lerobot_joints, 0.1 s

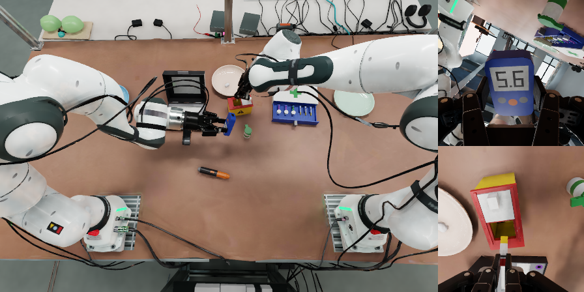R joints 33 28 9 -108 29 149 107, 504 -33 145, 0 41 -91, -100 1 0, 10. L joints -25 22 -11 -136 -115 115 -46, 342 24 173, -7 -98 -20, 90 2 -44, 56. Camera -11 32 940, 33 2 -95, -1 -100 -3
{"right_j1.pos": 33.1, "right_j2.pos": 28.3, "right_j3.pos": 8.6, "right_j4.pos": -108.0, "right_j5.pos": 28.9, "right_j6.pos": 149.0, "right_j7.pos": 107.0, "right_grip.pos": 12, "left_j1.pos": -25.1, "left_j2.pos": 21.7, "left_j3.pos": -10.9, "left_j4.pos": -136.4, "left_j5.pos": -115.2, "left_j6.pos": 115.3, "left_j7.pos": -45.9, "left_grip.pos": 64}

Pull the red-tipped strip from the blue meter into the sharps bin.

{"right_j1.pos": 32.3, "right_j2.pos": 31.0, "right_j3.pos": 9.6, "right_j4.pos": -107.8, "right_j5.pos": 30.7, "right_j6.pos": 152.1, "right_j7.pos": 104.8, "right_grip.pos": 0, "left_j1.pos": -25.6, "left_j2.pos": 13.0, "left_j3.pos": -6.6, "left_j4.pos": -136.9, "left_j5.pos": -92.3, "left_j6.pos": 130.1, "left_j7.pos": -59.8, "left_grip.pos": 16}
